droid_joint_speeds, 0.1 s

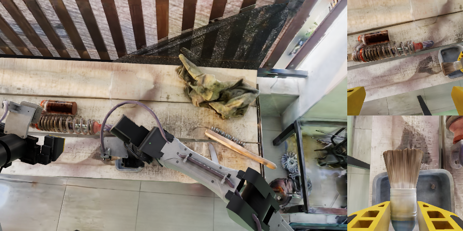R joints 57 135 119 -48 -11 -31, 278 182 82, 7 48 -88, 100 -1 8, 27. L joints 23 73 83 -73 21 33, 279 368 266, 54 -15 -83, -26 -97 0, 94. Camera 69 18 904, 38 2 -92, 0 -100 -2

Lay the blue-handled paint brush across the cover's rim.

[0.01, 0.04, 0.10, -0.08, 0.02, 0.00, 1.00, 0.00, 0.00, 0.00, 0.00, 0.00, 0.00, 0.00]
